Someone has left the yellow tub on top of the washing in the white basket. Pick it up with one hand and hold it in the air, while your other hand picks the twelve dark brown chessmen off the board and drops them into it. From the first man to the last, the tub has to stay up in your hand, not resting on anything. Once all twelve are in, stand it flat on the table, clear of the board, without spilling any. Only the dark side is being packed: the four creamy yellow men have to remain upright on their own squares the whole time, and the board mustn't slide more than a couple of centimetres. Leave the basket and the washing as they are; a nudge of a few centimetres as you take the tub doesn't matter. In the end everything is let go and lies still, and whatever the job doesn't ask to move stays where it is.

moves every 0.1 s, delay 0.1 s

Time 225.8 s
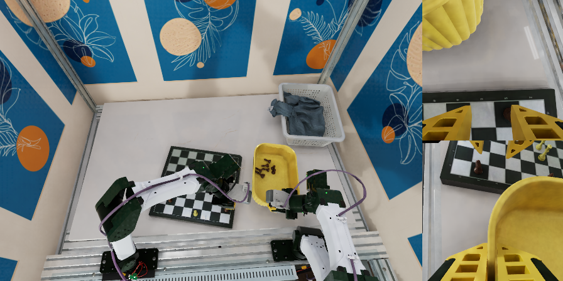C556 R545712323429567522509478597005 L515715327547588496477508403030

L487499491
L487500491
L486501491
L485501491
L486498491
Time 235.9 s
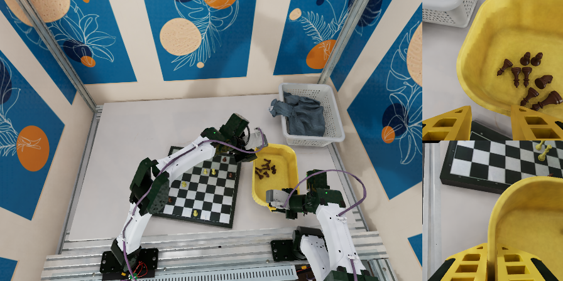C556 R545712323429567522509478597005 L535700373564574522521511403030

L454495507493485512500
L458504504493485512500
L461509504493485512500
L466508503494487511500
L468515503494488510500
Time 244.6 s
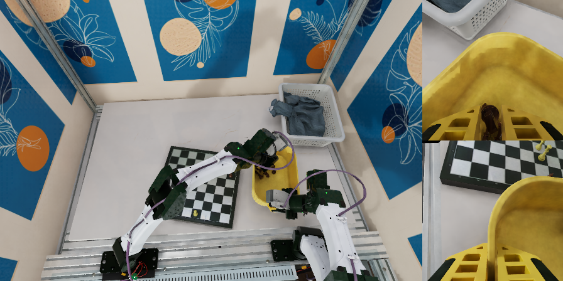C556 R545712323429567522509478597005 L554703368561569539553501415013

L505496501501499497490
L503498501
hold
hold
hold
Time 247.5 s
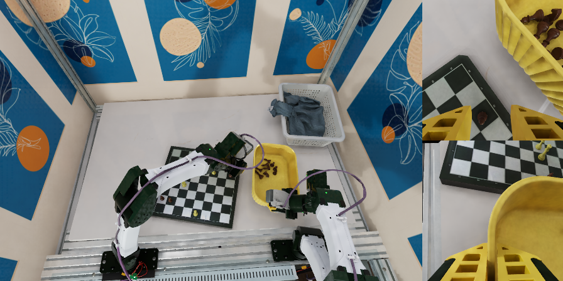C556 R545712323429567522509479597005 L521709363541583536569498428029

L484514500493492508500
L484513499493493508500
L484511498494494508500
L485510498494495507500
L485509498494495507500
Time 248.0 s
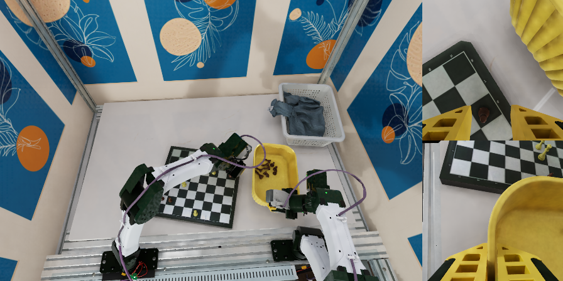C556 R545712323429567522509479597005 L519714363534588534574498432029

L486510498494495507500
L486507498495495506500
L487505498496496506500
L487502497496497505500
L488501498497498504500
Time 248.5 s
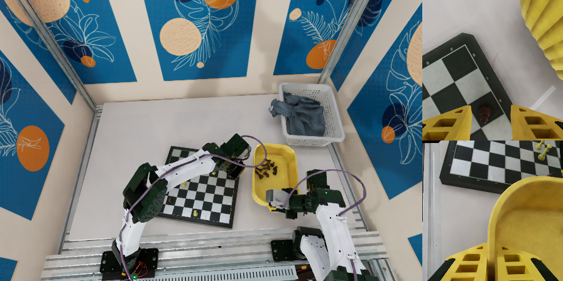C556 R545712323429567522509479597005 L519716363530590532576498435029

L488501497497499504500
L488501497497499504500
L489501498497499504500
L491499499498499503500
L494498501
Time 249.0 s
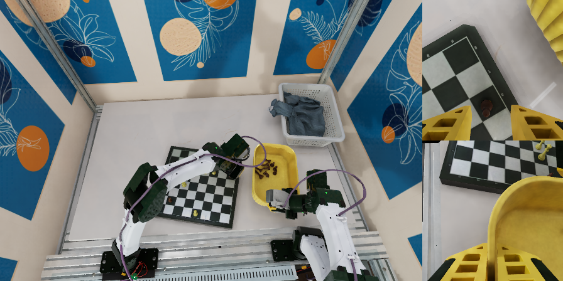C556 R545712323429567522509479597005 L517717362527591530577498436029

L497498501
L500498500
L501498500
L502497501
L501498501
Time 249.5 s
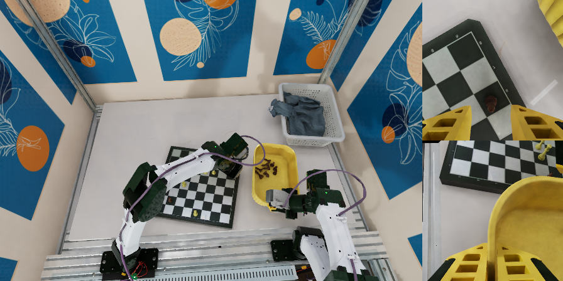C556 R545712323429567522509479597005 L515717362526592530577499436029

L501498501
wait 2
L500512499499500502500
L498524498497500504500
L499533498496500506500
L499541498494500507500
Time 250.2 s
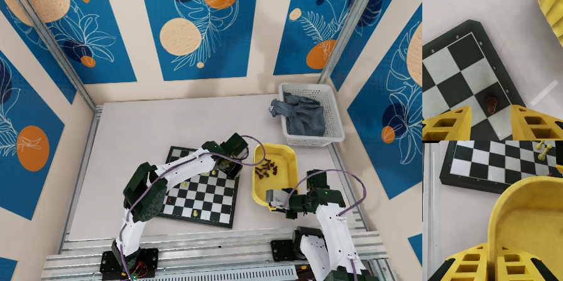C556 R545712323429567522509479597005 L515718362525592529577499436029

L499533498496500505491
L500518499498500503491
L501506499499500500495
L502504500
L502504500
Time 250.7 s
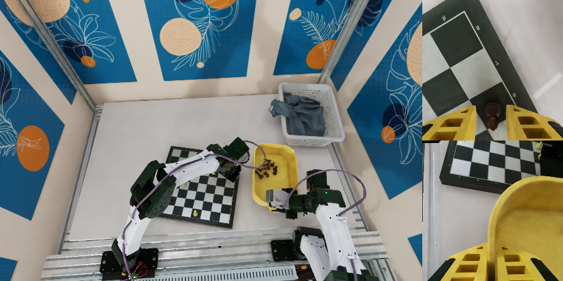C556 R545712323429567522509479597005 L515727362520595525577501437022

L502504499
L502504499
L502504500
L502504500
L501504500
L502502500
L502500500500500499479
L501500499500500500479
L500500499500500500490
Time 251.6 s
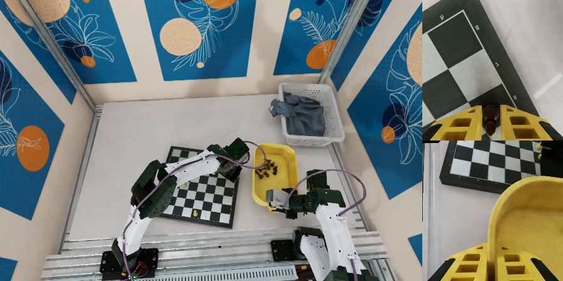C556 R545712323429567522509479597005 L515727362520595525577501437012

L500500499500500500490
L500500499500500500490
L500479499503501496490
L501457500506501492490
L503441500509507489490
L504425500512513487490
L508419499514518486490
L510422499515522487490
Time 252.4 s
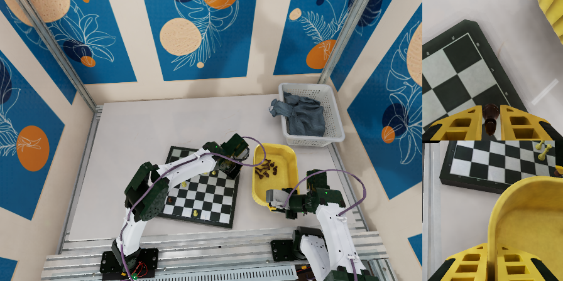C556 R545712323429567522509479597005 L516716362528591530575499433012

L520430500515524488490
L529432503515525488490
L539442504516524487490
L544457502515524489490
L540479498512521492490
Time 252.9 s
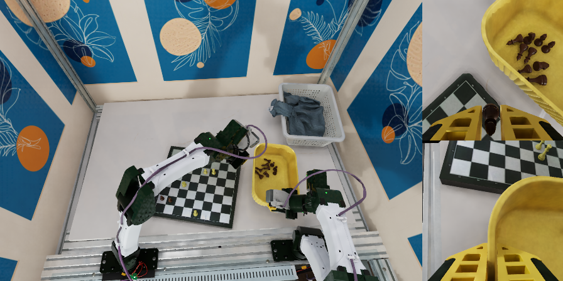C556 R545712323429567522509479597005 L526694365548580536557502418012

L545496498511521493490
L549504496511521493490
L547500497511520492490
L545499498511518491490
L541497499510516491490
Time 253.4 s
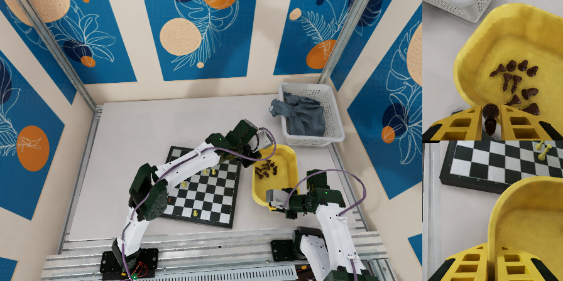C556 R545712323429567522509479597005 L539697367559574532540507409012

L538496500510514491490
L533498499508511493490
L528499497506508494490
L524497496505506495490
L521496496505505495490
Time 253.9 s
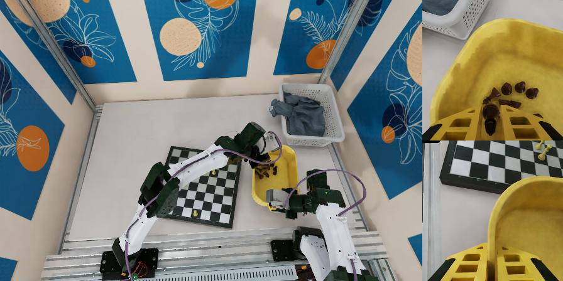C556 R545712323429567522509479597005 L549702369565570530532510406012

L519495496504505496490
L517495497504504496490
L516495498504504496490
L515497497504504497490
L515497497503504497490
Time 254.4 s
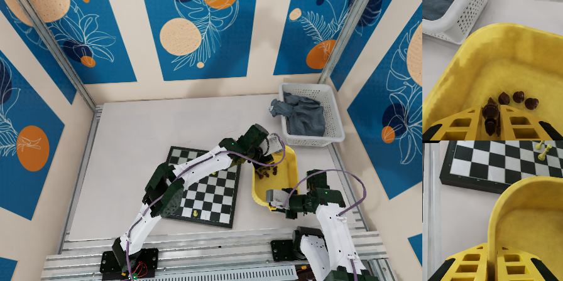C556 R545712323429567522509479597005 L552704369566569530531511406012

L514495497503504497490
L511492497503503497490
L509491496503503497490
L509491496503503497490
L509491496503503497490
